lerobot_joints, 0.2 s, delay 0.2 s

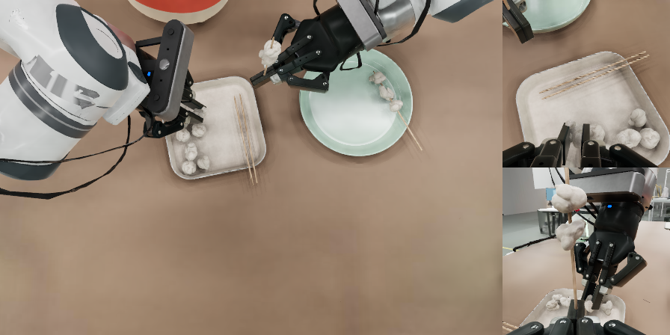R joints 34 32 -1 -129 90 103 -160, 275 -52 96, -47 86 -21, 88 48 0, 3. L joints -49 22 -13 -135 -100 163 137, 241 44 41, -10 -56 -82, -98 18 0, 15. Camera 1 -1 858, 19 -5 -98, 0 -100 5
{"right_j1.pos": 33.9, "right_j2.pos": 31.6, "right_j3.pos": -1.3, "right_j4.pos": -128.7, "right_j5.pos": 90.4, "right_j6.pos": 102.6, "right_j7.pos": -159.9, "right_grip.pos": 3, "left_j1.pos": -49.3, "left_j2.pos": 21.7, "left_j3.pos": -13.1, "left_j4.pos": -134.8, "left_j5.pos": -100.3, "left_j6.pos": 163.3, "left_j7.pos": 137.0, "left_grip.pos": 17}

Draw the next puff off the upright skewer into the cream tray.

{"right_j1.pos": 33.9, "right_j2.pos": 31.7, "right_j3.pos": -1.3, "right_j4.pos": -128.6, "right_j5.pos": 90.4, "right_j6.pos": 102.6, "right_j7.pos": -159.9, "right_grip.pos": 0, "left_j1.pos": -49.2, "left_j2.pos": 21.3, "left_j3.pos": -13.0, "left_j4.pos": -134.6, "left_j5.pos": -99.4, "left_j6.pos": 163.9, "left_j7.pos": 135.7, "left_grip.pos": 34}
